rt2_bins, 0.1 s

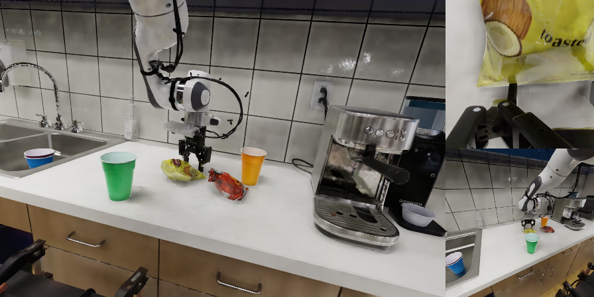R 701 -35 16, -2 0 -100, 39 92 -1, 70. Camera -29 -272 329, 94 17 -28, 21 -97 10

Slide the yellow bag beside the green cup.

0 124 128 128 128 128 118 51
